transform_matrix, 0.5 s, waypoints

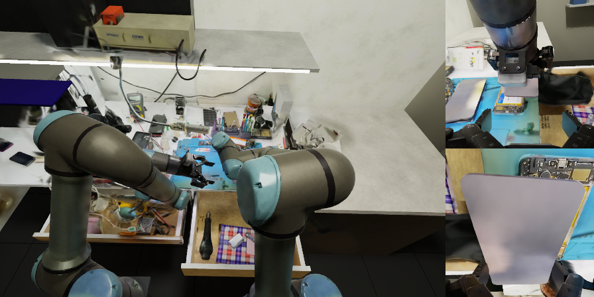R 491 -196 54, 0 -58 -82, 100 -1 0, 77. L 472 7 108, 10 -88 -46, -99 -7 -9, 87. Camera -79 -17 920, 65 -2 -76, 1 -100 3
right matrix: 0.006 1.000 -0.001 0.491 0.815 -0.006 -0.579 -0.196 -0.579 0.003 -0.815 0.054; gripper: 0.077
left matrix: -0.047 -0.993 0.104 0.472 -0.469 -0.070 -0.880 0.007 0.882 -0.090 -0.463 0.108; gripper: 0.087

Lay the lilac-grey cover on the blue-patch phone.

right matrix: 0.010 1.000 0.005 0.528 0.763 -0.005 -0.646 -0.195 -0.646 0.010 -0.763 0.024; gripper: 0.037
left matrix: -0.047 -0.993 0.106 0.472 -0.469 -0.072 -0.880 0.007 0.882 -0.091 -0.462 0.108
